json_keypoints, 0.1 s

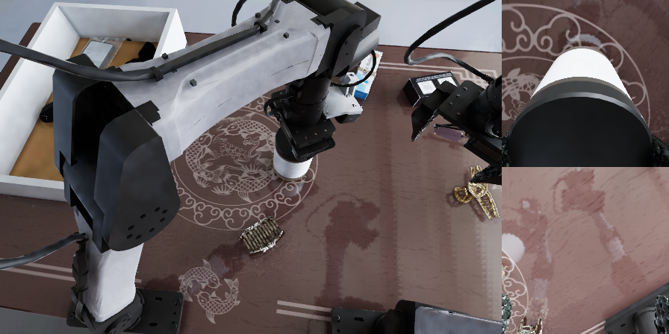R 251 -262 201, -1 0 -100, -68 -74 1, 93. L 307 -54 120, 0 0 -100, -90 -44 0, 76. Camera 48 -11 571, 40 7 -91, 9 -100 -4
{"right": {"points": [252.8, -261.2, 321.1, 289.5, -220.0, 200.4, 212.8, -303.3, 201.8]}, "left": {"points": [307.2, -53.7, 239.8, 264.3, -75.2, 119.7, 350.7, -32.4, 119.9]}}

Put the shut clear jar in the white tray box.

{"right": {"points": [252.7, -261.2, 321.1, 289.6, -219.8, 200.4, 212.5, -303.5, 201.8]}, "left": {"points": [307.1, -53.6, 239.8, 272.4, -70.9, 119.7, 342.4, -36.5, 119.9]}}
